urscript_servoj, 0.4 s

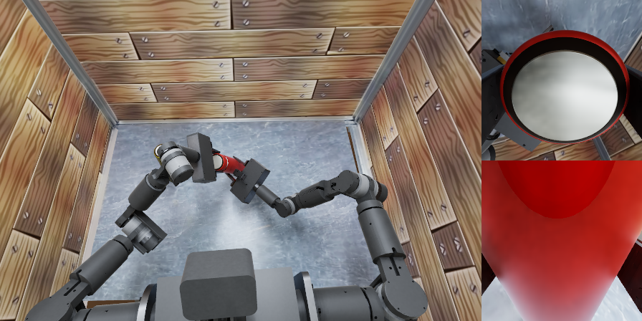R joints -14 87 120 74 -37 -55 -55, 546 -26 108, 77 57 -28, 63 -59 50, 65. L joints -144 -113 134 -81 -23 101 -153, 503 26 224, 32 -39 -86, 95 10 31, 68. Camera 7 -35 1117, 49 -3 -87, -7 -100 -1
servoj([-0.2433, 1.5154, 2.0907, 1.2960, -0.6491, -0.9516, -0.9535]) # right
rq_move(61) # right
servoj([-2.5076, -1.9698, 2.3309, -1.4129, -0.4079, 1.7591, -2.6684]) # left
rq_move(54) # left

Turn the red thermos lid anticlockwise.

servoj([-0.2430, 1.5169, 2.0932, 1.2968, -0.6540, -0.9538, -0.9539]) # right
rq_move(100) # right
servoj([-2.5012, -1.9780, 2.3209, -1.4098, -0.3952, 1.7650, -2.7123]) # left
rq_move(0) # left
